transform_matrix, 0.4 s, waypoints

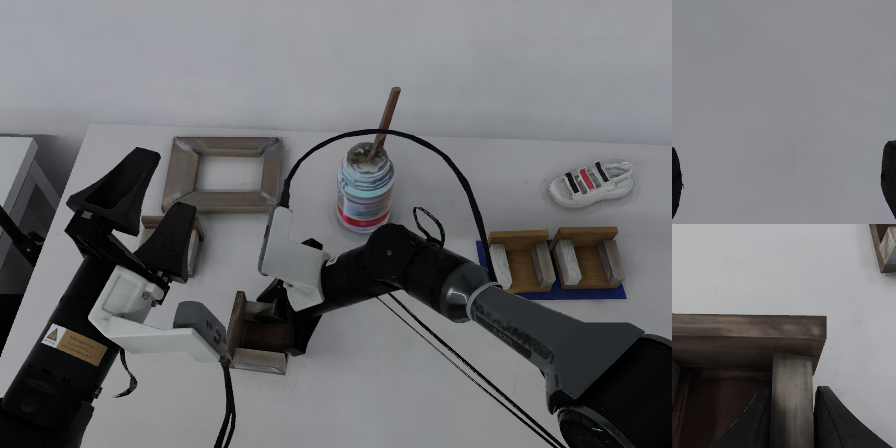R 321 142 80, 5 71 -71, 100 -7 0, 16. L 295 205 352, 94 -30 16, 14 -9 -99, 84. Camera -5 38 762, 56 3 -83, 6 -100 0
right matrix: 0.052 0.998 0.048 0.321 0.703 -0.071 0.707 0.142 0.709 -0.003 -0.705 0.080; gripper: 0.016
left matrix: -0.306 0.136 0.942 0.295 -0.951 -0.093 -0.296 0.205 0.048 -0.986 0.158 0.352; gripper: 0.084

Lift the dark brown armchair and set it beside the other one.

right matrix: 0.200 0.953 0.228 0.333 0.673 -0.303 0.675 0.116 0.712 0.019 -0.702 0.206; gripper: 0.012
left matrix: -0.227 0.100 0.969 0.280 -0.974 -0.040 -0.224 0.232 0.016 -0.994 0.107 0.290
